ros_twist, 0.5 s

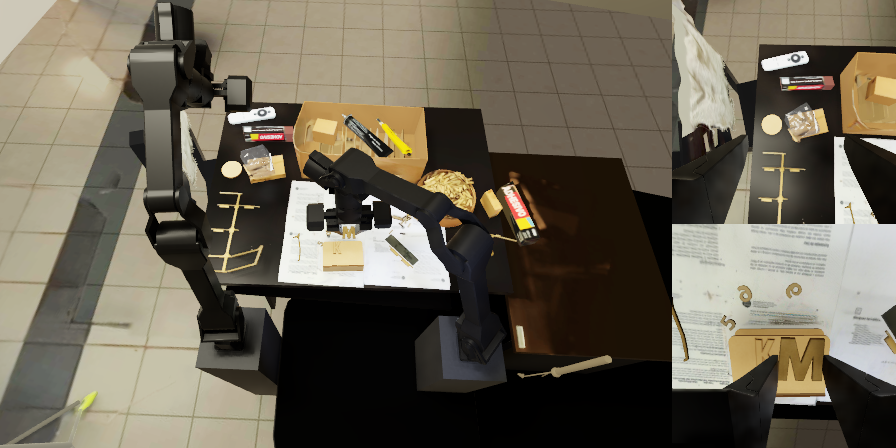R 239 16 84, -4 -3 -100, 8 -100 3, 28. L 392 303 334, 55 2 -84, 3 -100 0, 67. Camera -180 35 934, 46 1 -89, 4 -100 1

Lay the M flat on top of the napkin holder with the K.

right_twist: {linear: {x: -0.052, y: -0.010, z: 0.035}, angular: {x: 0.00, y: 0.00, z: 0.00}}
right_gripper: {position: 0.025}
left_twist: {linear: {x: 0.000, y: 0.000, z: 0.000}, angular: {x: 0.00, y: 0.00, z: 0.00}}
left_gripper: {position: 0.067}
